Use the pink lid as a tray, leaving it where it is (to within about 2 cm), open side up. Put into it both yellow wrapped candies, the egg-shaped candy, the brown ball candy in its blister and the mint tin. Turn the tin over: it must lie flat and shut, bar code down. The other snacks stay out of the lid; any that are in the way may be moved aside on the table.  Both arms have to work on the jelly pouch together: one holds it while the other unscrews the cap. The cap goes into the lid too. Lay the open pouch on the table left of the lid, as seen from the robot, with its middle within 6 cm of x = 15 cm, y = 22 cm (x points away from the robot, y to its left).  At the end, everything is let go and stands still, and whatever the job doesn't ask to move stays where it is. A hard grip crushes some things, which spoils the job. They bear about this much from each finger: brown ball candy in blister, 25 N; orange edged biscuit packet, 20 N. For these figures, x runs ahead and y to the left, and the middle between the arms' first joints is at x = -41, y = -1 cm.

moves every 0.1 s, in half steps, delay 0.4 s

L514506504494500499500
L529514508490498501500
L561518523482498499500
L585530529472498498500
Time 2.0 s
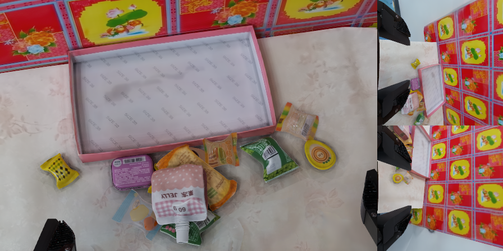C566 R560659314472529591596500530082e598633172 L451657295500558581600499500083e447648177

L602542533462498496500e458504649
L624548537452498497500e358456667
L638558537444498498500e283388712
L629588517430496506500e298340745
L595610500425490515500e360320748
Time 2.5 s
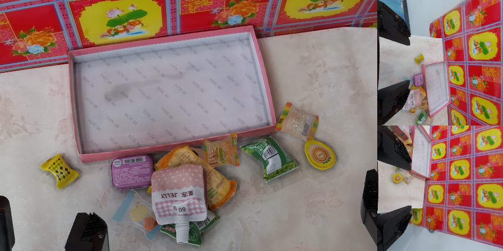C566 R560659314472529591596500530082e598633172 L461663298498568574600499504083e444648194

L565618499426484521500e436336729
L525604506440482525500e480370677
L502574514460484524500e508410624
L495526518488494514500
L503504505
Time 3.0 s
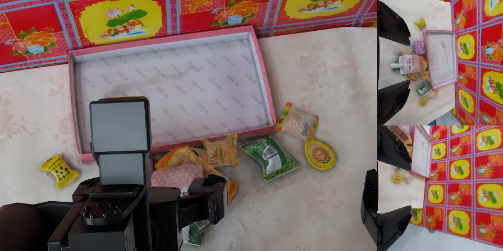C566 R560659314472529591596500530082e598633172 L496669306509586550599489500083e424635227

hold
hold
hold
L499512504
L499526508
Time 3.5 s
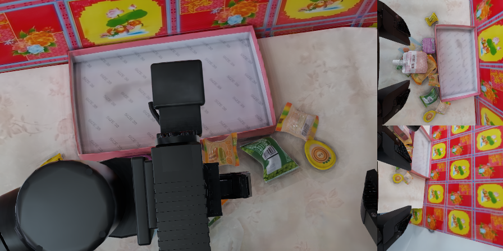C566 R560659314472529591596500530082e598633172 L496678308497594534600500508083e424622246

L499544508
L499556504e497492506
L500558500e497490506
L494550501
L498538500
L503528496
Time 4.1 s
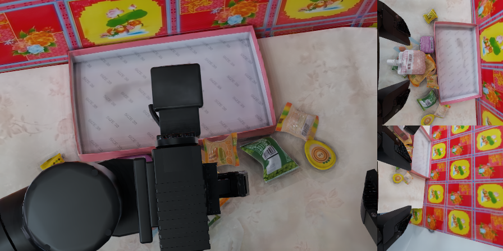C566 R560659314472529591596500530082e598633172 L497686309498594534600499508083e424622246

L502514498498500498473
L500506498498500498473e495488507
L500502500500500500476e495486507
L498502502502502502484
L498502498500502500484
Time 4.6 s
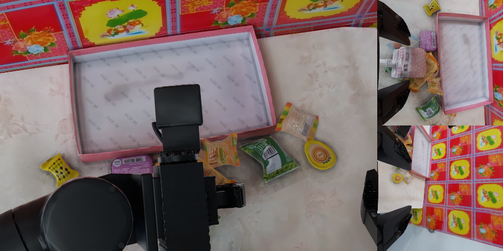C566 R560659314472529591596500530082e598633172 L496694310497594534600500508080e425622247

L500502498500500500484
hold
R486498496495500509500 L500490500
R473498492487502520500 L500480500
R444490486478502539500e490512511 L500458502
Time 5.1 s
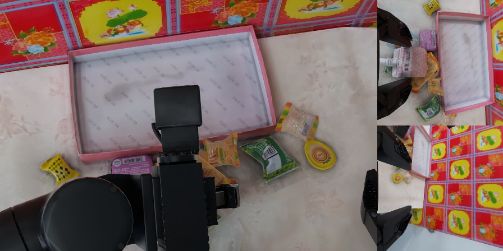C566 R560659314472529591596500530082e598633172 L496695310497594534600500508072e424620248

R422486478470502552500e480520515 L499442506
R413486475465502556500 L493436509500490498490e486466514
R412484477463504561500 L484438510498482498490e486464514
R412482479462504563500e488520525 L470446512496470499490
R418490478463504559500e505514521 L466454511494460497490
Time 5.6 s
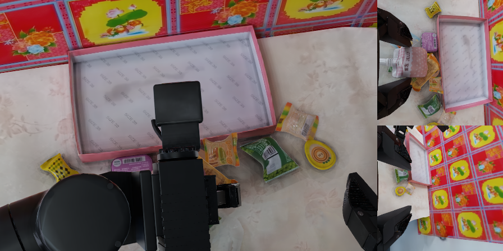C566 R549659310464536586592530526082e594636173 L496688309497594533600501508072e423619248

R415496475463504559500 L464456513495456495490
R409494472461502561500 L464458511495456495490e480426527
R405494474460502563478e497506508 L459454514496456499490
R406496478460504563478e501504506 L459452516496458499490
R406504480461502561461 L460456512494458497490
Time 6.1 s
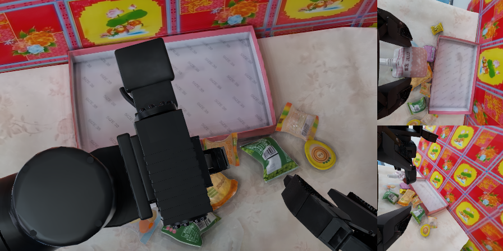C566 R523655302442537573553585499082e587641178 L488675311490596525591499541072e420609252

R409504488463500557470 L460458512496460499490
R432506498473502543482e498514524 L472470510498472500490e498446514
R453506501482502528493e509512524 L483478508498482500490
R476504498492498511500 L491488505500490500490
R490500499 L495494503
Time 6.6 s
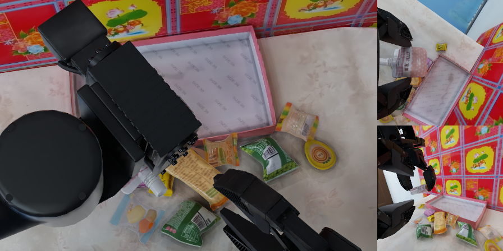C566 R502653298428525564504595468046e584642179 L480666313485598516571500570072e418597256

hold
hold
hold
hold
hold
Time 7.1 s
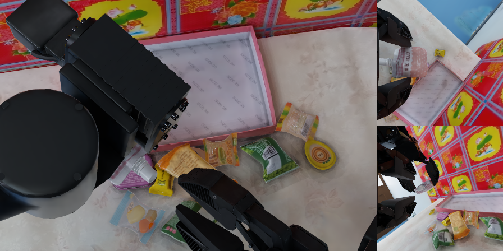C566 R496654298425521563493592462040e584644183 L477663314484598514565500576072e417591258

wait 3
R493504507500500500494
R486506512500502500494
R475506521498502500490e509516534
R466508525498502502493e513522548
R464508525500500500492
R468508522500500500495
R481504517e513512538
R488504512e530510541
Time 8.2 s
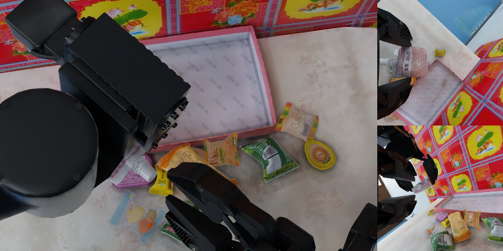C566 R491656303426521564493592461030e585647189 L477663314484598514565500576072e417591258

R491502505500498500481
R494498501500498500481
R500500500500500500486
R500502498500500500493e538502528
R500502498516496486493e558500547
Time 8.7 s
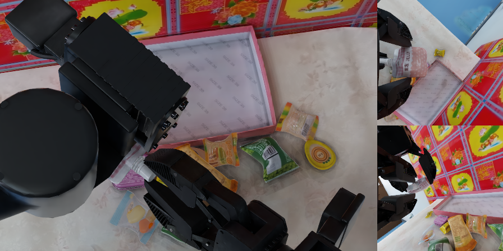C566 R487657306426521564493592461022e588650197 L477663314484598514565500576072e417591258

R500502498531490470493
R500502498551484455490
R500502498569480442490
R500502498572478436490
R500502498572478436490
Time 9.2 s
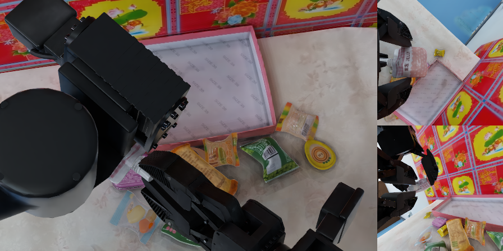C566 R487657306426521564504596473016e595649204 L477663314484598514565500576072e417591258

R501502496572476436490
R501502496572476436490
R501502496572478436490
R501502496572478436490
R501502494572476436490
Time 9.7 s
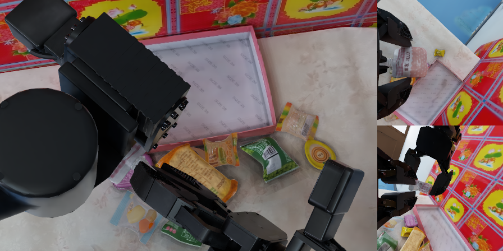C566 R487657306426522564556572541015e607647219 L477663314484598514565500576072e417591258

R501502494572476434490 L503500496
R501502494572476434490e519470565 L503500496
R501502494572476434490e513468563 L503502496
R501504492572476436490 L503502496
R499504492572474434490 L503502494
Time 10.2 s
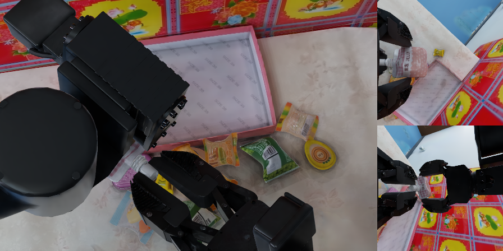C566 R487657306427522565564488576015e615640237 L477663314484598514564500576072e417591258

R499506492556478448490 L501504494
R499506490540484461490 L501504492
R504506488521490479490 L501504492
R506504485503494494490 L501504494
R506504489 L501504496
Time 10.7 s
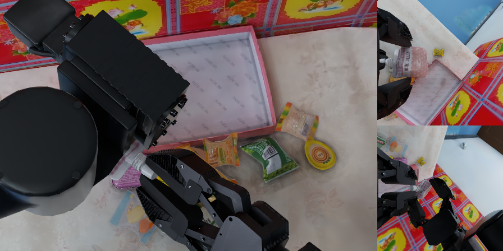C566 R487656306428521566523417551015e616633252 L477662315484598515564499577072e417591258

R503504492
R501504494 L496502501
R501504494
R503504494
R503502494
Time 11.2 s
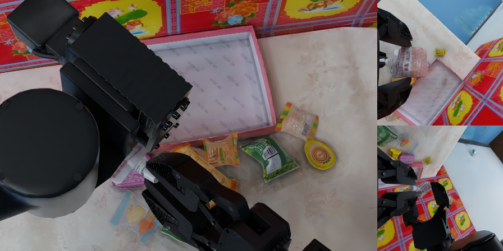C566 R488656305427521565514411544015e616630257 L478663314484598514565500576072e417591258

R501502496
R500504498
hold
hold
R507502497 L489504508502506500490
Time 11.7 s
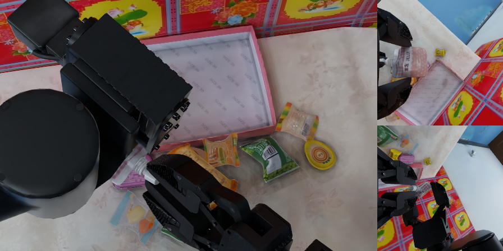C566 R488656305427522564513412545015e616629257 L477663314484598514565500576072e417591257

R513500496 L477508517504512503490
R524510514485502494490 L451518533505524505490
R532520529471504488490 L434522549510534503490e467462477
R542522571460508484490 L417528556511536506490e466462473
R545532594446510480490 L415526558513538508490
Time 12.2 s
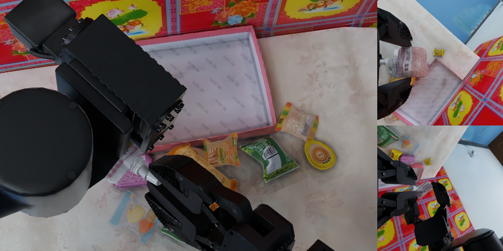C566 R490657305427522565513411544015e617628258 L475664315484598515568500573072e415590256

R549526618445514478490 L413530558511538508490
R547528620443512477490 L415530556511538508490
R548532624443512475490 L417530556511536506490
R550536625443514473490 L419530553511536506490
R547540616445514476490 L437540543509526505490
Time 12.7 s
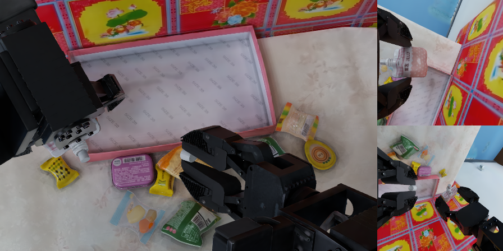C566 R501669319438561549502439579015e616621265 L456673328487595529590498544072e409585251

R549548608445512476490 L457550534505518505490
R539562581460510482490 L485564520502510502490
R530572559474508486490 L494568513e520546513
R521576523485504492490 L503562507e519546511
R511566508e471528492 L507550505
